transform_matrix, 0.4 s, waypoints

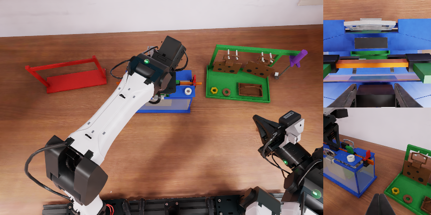R 233 -238 253, 85 48 -21, 49 -87 0, 0. L 387 25 180, 38 -3 -92, -4 -100 2, 35. Camera 72 27 797, 35 -1 -94, -4 -100 0
right matrix: 0.180 0.495 0.850 0.233 0.106 -0.869 0.483 -0.238 0.978 0.003 -0.209 0.253; gripper: 0.000
left matrix: 0.925 -0.039 0.379 0.387 -0.028 -0.999 -0.035 0.025 0.380 0.022 -0.925 0.180; gripper: 0.035

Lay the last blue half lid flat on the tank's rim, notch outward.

right matrix: 0.176 0.494 0.851 0.233 0.103 -0.869 0.484 -0.238 0.979 0.003 -0.204 0.252
left matrix: 0.937 -0.047 0.347 0.389 -0.045 -0.999 -0.016 0.028 0.348 0.000 -0.938 0.166; gripper: 0.000
